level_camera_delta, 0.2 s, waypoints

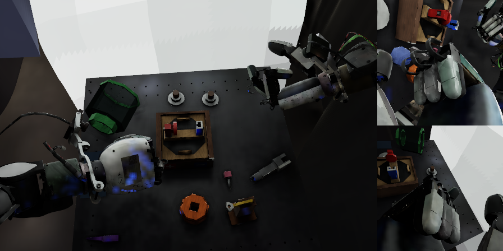R 159 536 478, -33 41 85, 65 -55 52, 45, tips 39 106 68, 42 36 74, 23 74 2, 36 73 -13, 47 71 -29. L -105 620 266, 15 98 16, 94 -19 29, 25, tips 34 -96 76, 32 -43 79, 25 -73 17, 41 -70 5, 56 -67 -8. Camera 690, 0 86 50, 100 0 0

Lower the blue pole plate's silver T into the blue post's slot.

R500500500500500500505t500500500i500501500 L521493501488487495475t500499500i500500500
